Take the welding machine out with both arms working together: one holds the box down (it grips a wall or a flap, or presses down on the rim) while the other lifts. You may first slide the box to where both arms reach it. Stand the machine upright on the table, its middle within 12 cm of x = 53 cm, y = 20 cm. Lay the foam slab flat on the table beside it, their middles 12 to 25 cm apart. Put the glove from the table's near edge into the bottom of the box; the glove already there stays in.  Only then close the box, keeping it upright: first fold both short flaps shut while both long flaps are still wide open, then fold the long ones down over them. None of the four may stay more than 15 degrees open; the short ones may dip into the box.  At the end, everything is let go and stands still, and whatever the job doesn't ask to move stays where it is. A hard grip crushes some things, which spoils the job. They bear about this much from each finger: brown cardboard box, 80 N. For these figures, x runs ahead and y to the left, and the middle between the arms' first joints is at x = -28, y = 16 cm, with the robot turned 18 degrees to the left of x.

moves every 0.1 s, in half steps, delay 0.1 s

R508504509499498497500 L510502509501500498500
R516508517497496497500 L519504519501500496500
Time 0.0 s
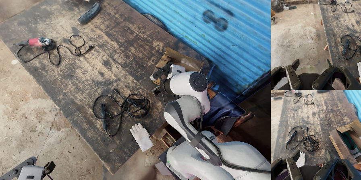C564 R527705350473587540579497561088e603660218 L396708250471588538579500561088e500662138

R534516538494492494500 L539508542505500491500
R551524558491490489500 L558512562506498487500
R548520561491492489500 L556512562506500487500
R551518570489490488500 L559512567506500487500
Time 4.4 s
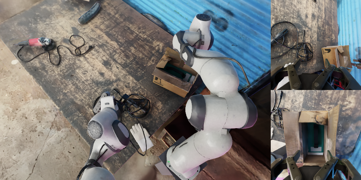C564 R578730408500600500550500586088e570635292 L485727340525574563552435555083e466633194

L555508578510500488500
L564508583510500487500
L553508571509500490500
L556510574509500492500
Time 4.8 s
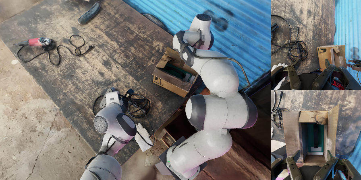C564 R578730408500600500550500586088e570635292 L493729348529570565547430554083e466635205

L560510577509500490500
L566508583510500488500
L555506572509500490500
L556508574509500490500
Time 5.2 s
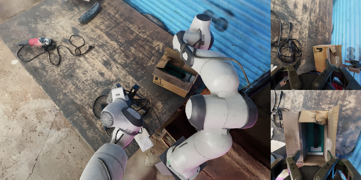C564 R578730408500600500550500586088e570635292 L502730357533566567542426552083e467638215

L557510579509498490500
L564510583510498488500
L553508573509498490500
L554510575509498490500
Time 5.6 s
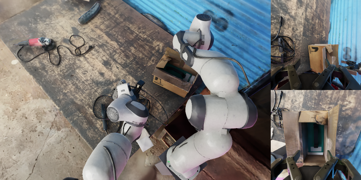C564 R578730408500600500550500586088e570635292 L510732366537562569537422550083e468642224

L557510579509498490500
L562508582510498488500
L553506571509498490500
L548508567509498492500
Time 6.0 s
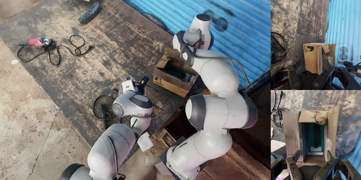C564 R578730408500600500550500586088e570635292 L519734374541557571532418547083e469648233

L542506559508496494500
L538502554506496494500
L534500546506498495500
L529500541505498497500
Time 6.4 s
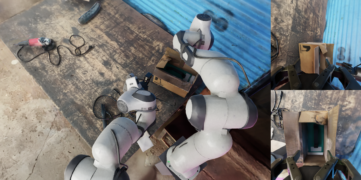C564 R578730408500600500550500586088e570635292 L525736381543554572528416546083e471653240

L521498534505498497500
L518498529505498497500
L517498526
L517498526
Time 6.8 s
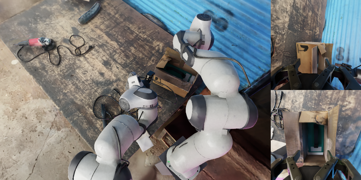C564 R578730408499600500550500586088e570635292 L527736385544552573526415545083e472656243

L519498525504498499500
L516498524
L513498519
L508498515
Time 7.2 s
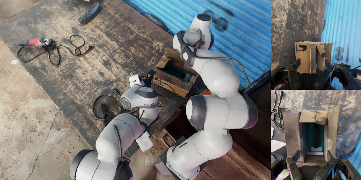C564 R578730408499600500550500586088e570635292 L529736387545551573525414545083e473658245

L505496512
L503496509
L503496509
L504496508
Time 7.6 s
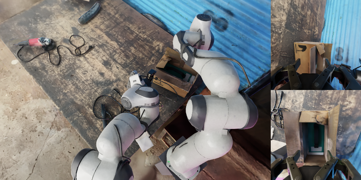C564 R578730407499600500550500586088e571635292 L530736388545551574525414545083e473659245

L505498506
hold
hold
hold
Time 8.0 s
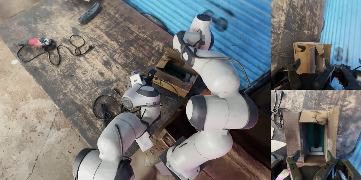C564 R578730407499600500550500586088e571635291 L530736389544551574525414544083e474660246

hold
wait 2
R496510505501500498493 L501502503
R491520508501500498493 L504504508
R483546516501500498474 L511512518
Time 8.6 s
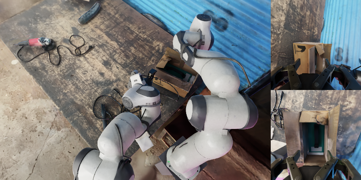C564 R578730407499600500550500586085e570635292 L530736389544550574525414544083e474660246

R476568524501502498481 L517518526
R474590530499502497465 L524526537
R479604535499502497479 L528530544
R487594534497502495483 L523528541
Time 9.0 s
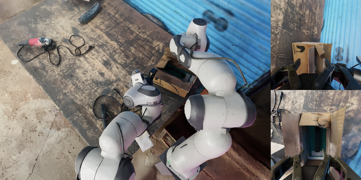C564 R573737408498600501550500587056e569636293 L533738392544550574526413543083e475663249

R496596532497502495492 L526528546
R499600529497500495495 L527528548
R505576525499500497495 L522520538
R511578520 L524520537
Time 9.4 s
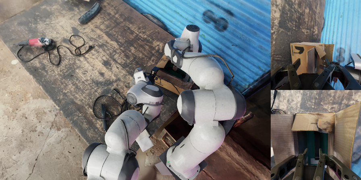C564 R570750410499600501552500586041e564638299 L536742397544551574526414543083e479669252

R513574519 L523516534
R516562517 L518512529
R516558515 L516510524
R516554515 L515508519
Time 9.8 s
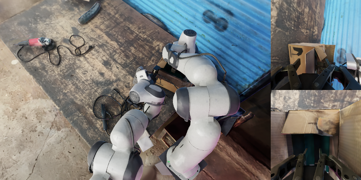C564 R570758411499600501552500585040e562640303 L538745401543550575526414543083e482674255

R514546515 L512506516
R514538515 L509504511
R514538515 L508502507499504497460
R515538513 L509502505499504497460
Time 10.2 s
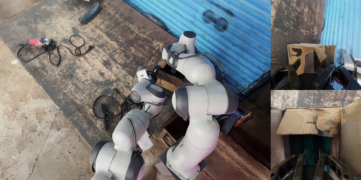C564 R570760411499600501552500585040e561640304 L539746403542550575525413543083e483676255

R515538513 L508500502499504497460
R515538513 L508500502499504497460
R515538513 L506502502499504497460
R513536510 L504502501497502497460
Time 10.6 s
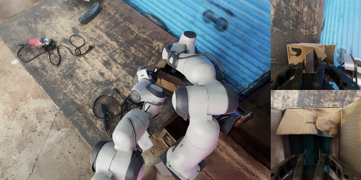C564 R570760411498600501552500585040e561640304 L540746403543550575526413543037e483677256

R513536510497496495500 L501502503499500497469
R513536510497496495500 L499500502498500499484
R513536510497496495500
R513536510
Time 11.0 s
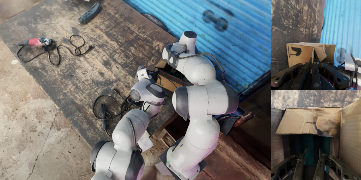C564 R570760411498600502552500586040e561640304 L540746404544550574525413543004e483677256

R513536510
R514536509
R514536509
R512536508
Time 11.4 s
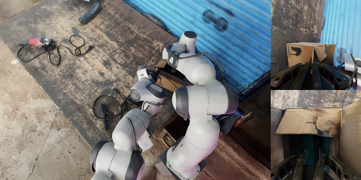C564 R570760411498600502551499586040e561640304 L540746404545550574525413543004e483677256

R512536508
R512536508497500495460
R512536508497500495460
R512536508495500496460
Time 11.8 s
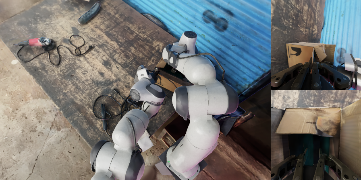C564 R570760412498600503551499586033e561640304 L540746404545550574525413543004e483677256

R507538498493498496474
R507538498493498496490
R500500500500500500500
R500500500
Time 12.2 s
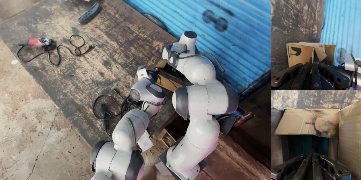C564 R570760412498600503551499586000e561640304 L540746404545550574525413543004e483677256

hold
hold
R500496500500500500514
R500490500
R503484499498500499518
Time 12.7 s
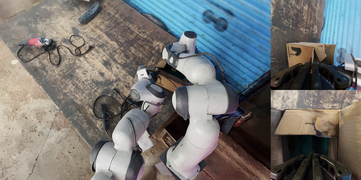C564 R570760413498600503551498586006e561640305 L540746404545550574525414543004e483677256

R503480497496500499506
R508476496494500498521
R511474497495500496517
R511472497493500496525
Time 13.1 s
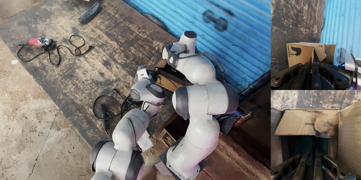C564 R570759413498600503551498586024e561640305 L540746404545550574525413543004e483677256

R516472497493500496514
R516476497493500496509
R516478497495500496500
R516480497495500494500
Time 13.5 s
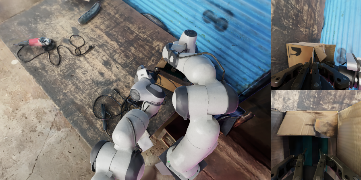C564 R570758413498600502551499586044e561640305 L540746404545550574525414543004e483677256

R514482496495500494500
R514482496495500494500
R511482497
R509486499
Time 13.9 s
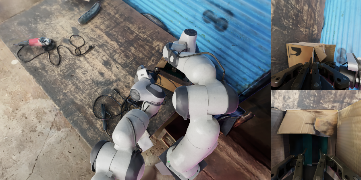C564 R571757413499600501550500586044e561640305 L540746404545550574525414543004e483677256

R505492497
R503496497
hold
hold
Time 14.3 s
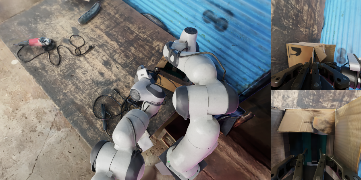C564 R572756413500600500551500586044e562640305 L540746404545550574525414543004e483677256

R497500497
R497500497
R497500497
R497500497
R497500497
R497500497
R497502497
R497502497
R497502497
R497506497
R498512499
R498522499
R499532504
R500542508
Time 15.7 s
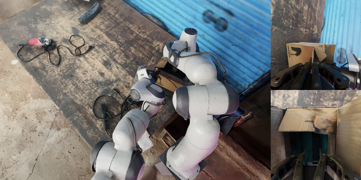C564 R572757411500600499551501586044e562640304 L540746404545550574525414543004e483677256

R498550514504498501500
R498548518
R500544521
R501536523
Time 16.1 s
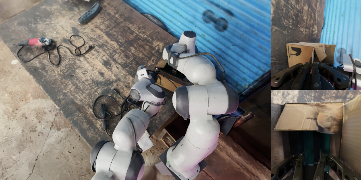C564 R572760410500600499551500586044e561640305 L540746404545550574525414543004e484677256

R501534523
R501534523501498503460
R501534523501498503460
R502530520501498503460
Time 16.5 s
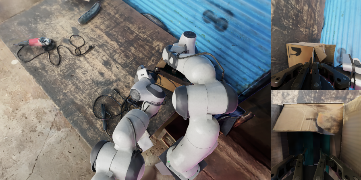C564 R572761411500600500551500586037e561641305 L540746404545550574525414543004e484677256

R501524511497498501471e490514524
R498524506495498503478
R498524506496498501478
R496522505496498501478
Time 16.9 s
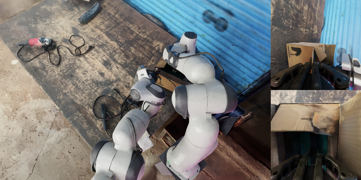C564 R572761412499600502551499586023e561641306 L540746404545550574525414543004e484677256

R496522505
R496522505
R496522505
R496522505
R496520505
R496518505
R497514503
R495508503
R496500501
R496494501
R496488501
R496484501
R494482500
R494480500
R494480498
R494480498
R494480498
R494480498
R494480498
R494480498
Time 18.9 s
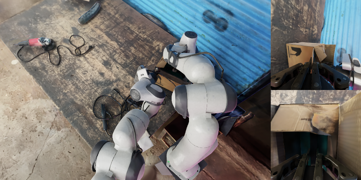C564 R572761413499600502551499586023e561641306 L540746404544550574525414543004e484677256

R496482499
R496482499
R497482501
R497484501
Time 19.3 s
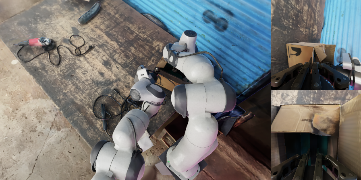C564 R572761412499600499550501586023e561641307 L540746404544550574525414543004e484677256

R499484502
R501484504
R503486505
R503486505
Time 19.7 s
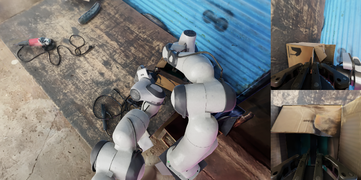C564 R571761412499600499550502587023e561641307 L540746404544550574525414543004e484677256

R503486505
R503486505
R503486505
R503486505
R503488505
R501488504
R501490503
R501494503
hold
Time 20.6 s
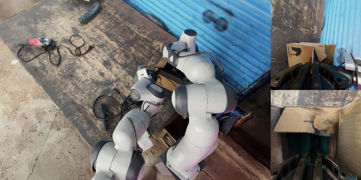C564 R572759412499600500550501587023e561641306 L540746404544550574526414543004e484677256

hold
R500504500
R498504499
R498504499
R498504499
R500504500
R500504500
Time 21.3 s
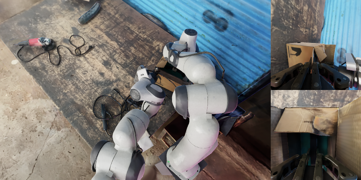C564 R571758413499600500550501587023e561641306 L540746404544550574526414543004e484677256

R502504501
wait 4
R501488503
R500476500
R499448497
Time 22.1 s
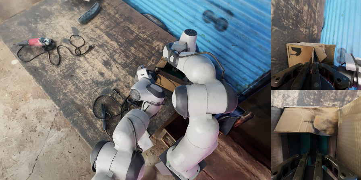C564 R572759412499600500550500587023e561641305 L540746404544550574526414543004e484677256

R497418495
R494418494
R492402491
R492396491
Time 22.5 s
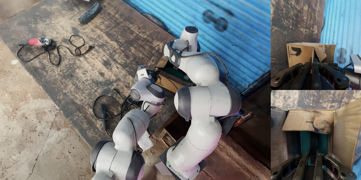C564 R572752412500600501550499586023e563639302 L540746404544550574526414543004e484677256

R492390491
R492416493
R490414497
R490410499
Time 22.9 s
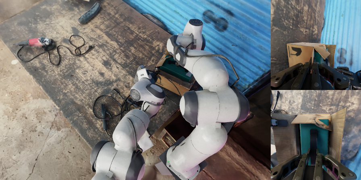C564 R572739411499600501551500586023e567637297 L540746404544550574526414543004e484677256

R491398501
R488416505
R487408507
R487404507
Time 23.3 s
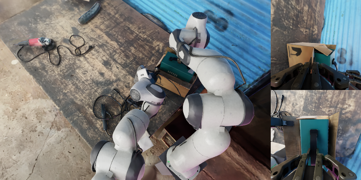C564 R573728410499600501551500586023e569636294 L540746404544550574526414543004e484677256

R487394507
R487414507
R485410508
R485406508
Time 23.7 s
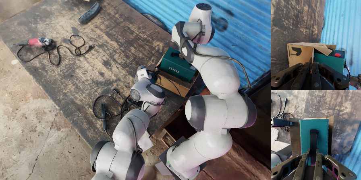C564 R573717410498600501551500586023e570635292 L540746404544551574526414543004e484677256

R483396507
R482414509
R482410511
R482406511
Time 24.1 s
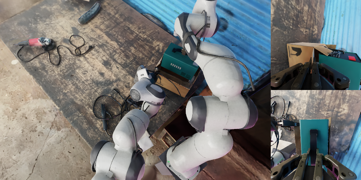C564 R574705410498600500551501586023e570635291 L540746404544551574526414543004e484677256

R480420511
R479428512
R478440516
R478458518 L501498498501500498514
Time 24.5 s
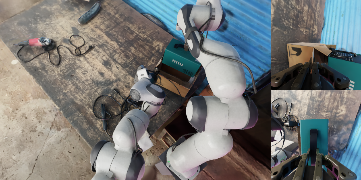C564 R574695409498600500552501586023e570635291 L540746404544551574526414543004e484677256

R476472518 L498494493501500498508
R462484520 L486482477501500498527
R447488521 L475468461502500501517
R424490522 L458452445501502503529
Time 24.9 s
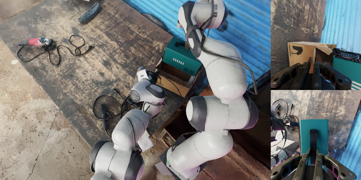C564 R574692409498600501552500586023e570635291 L540747402545550574524414545019e482675255

R402490524499498497490 L450440432503502505517
R392490523 L444440426502504507511
R382490524 L439446420499504510505
R377488525 L437456420498504512500
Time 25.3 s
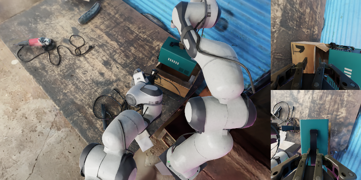C564 R565692409498600500552501585023e569635291 L534740393544550574524414544042e476666251

R377490526499498497490 L433464418496502511500
R397490529 L447472435497502510500
R394492530 L444474437497504510500
R390494531498500499490 L442476436496504511500
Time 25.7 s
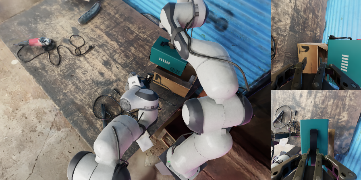C564 R552691409499600501552500585023e566635292 L525736383541554573529416546046e471655242

R380496530 L437474432496504511500
R390496529 L449476442497504510500
R382498528 L446472439495504509506
R378498527 L442472438495504511506
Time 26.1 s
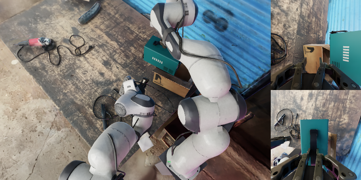C564 R541691410500600501554499584023e563636294 L517734374538558572534419548046e469648234

R372498527497500501490 L435472434494504513506
R387498526 L446474443495504509500
R383500526 L446472439495504509500
R379502525 L444470437495504511500
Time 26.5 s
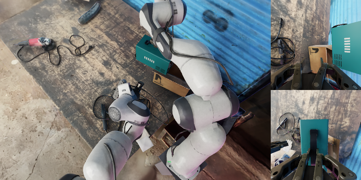C564 R528690410500600501555499584023e559637297 L508733365534563570540423550052e468642224

R373504525 L437470432494504513500
R387504526 L448472444495504509500
R387514526 L448470440493504508506
R389524526497500501490 L446470437493504510506
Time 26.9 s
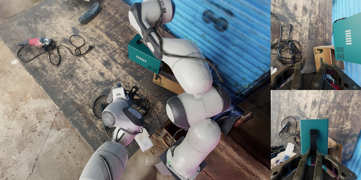C564 R516690411500600501555499584023e554640300 L499731356531567568545427552052e467637214

R387532528 L439468433493504510505
R401530523 L450470445495504509500
R402544526 L449468440495504509500
R406556527 L448468438495504511500
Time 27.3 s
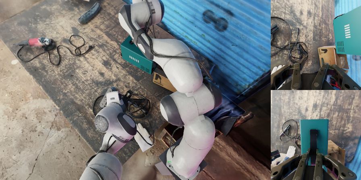C564 R505693412501600502556498583023e549642303 L491730347527571565550432554057e466634204

R404568531496500505490 L441468433494502513500
R415562530 L450468445495502511500
R415570532 L447466442495502511506
R415578532 L446466439495502511506
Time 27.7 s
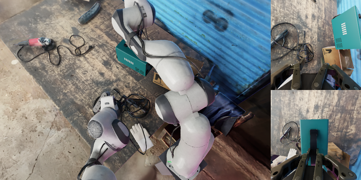C564 R497700414501600501557499582023e544645306 L482728339523575563554437555057e466633194

R412586533499500504490 L439466435494502513505
R422576528 L450466445496502511500
R420582528e467542544 L449464442496502511500
R421586526498500506490e467544544 L446464439496502513500
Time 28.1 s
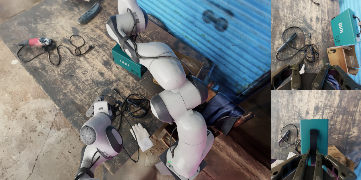C564 R490709416502600501557498582023e540648308 L474727330519578560558442557062e467633183

R420590528498502506490 L439462435494502513500
R435578528 L448464446495500511500
R439584529 L446462443496500511506
R437588528496500505490 L445462441496500513506
